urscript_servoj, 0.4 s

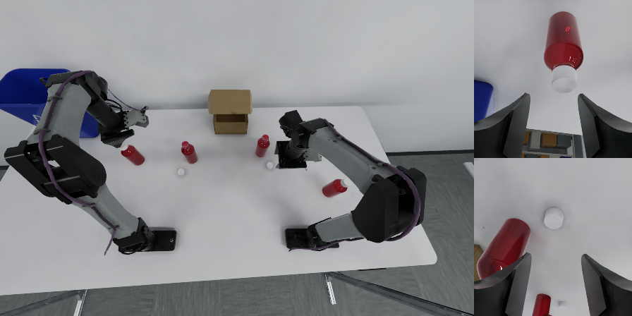R joints 19 93 69 -61 7 109, 297 -198 106, 12 -9 -99, -99 0 -12, 59. L joints 15 115 110 -85 1 86, 358 440 167, 1 -1 -100, -94 -34 -1, 56. Camera -1 1 728, 44 -3 -90, -1 -100 3
servoj([0.3244, 1.6296, 1.2097, -1.0629, 0.1269, 1.8978]) # right
rq_move(83) # right
servoj([0.2641, 2.0054, 1.9251, -1.4808, 0.0181, 1.4925]) # left
rq_move(92) # left

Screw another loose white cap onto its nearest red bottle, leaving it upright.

servoj([0.2996, 1.7558, 1.2552, -1.0663, 0.0274, 1.9655]) # right
rq_move(85) # right
servoj([0.2628, 2.0157, 1.9417, -1.5067, 0.0179, 1.4911]) # left
rq_move(91) # left
